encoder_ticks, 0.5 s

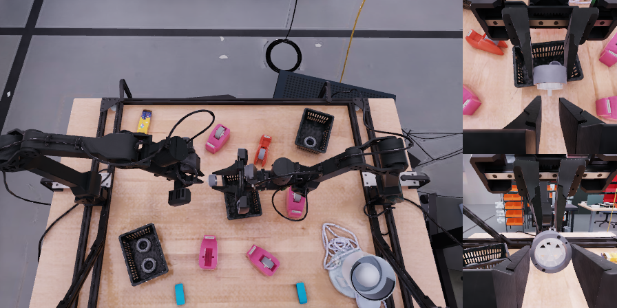R joints 0 115 53 61 0 0, 0 76 179, 0 100 0, 100 0 0, 34. L joints 1 71 58 -37 0 0, 1 123 198, 0 -64 -77, -100 0 0, 15. Camera -302 61 1060, 40 -3 -92, -1 -100 3
2050,3353,2656,2740,2046,2052,34,2058,2861,2713,1630,2052,2050,15

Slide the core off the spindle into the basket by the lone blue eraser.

2050,3353,2656,2740,2046,2052,0,2053,2877,2709,1648,2049,2046,15
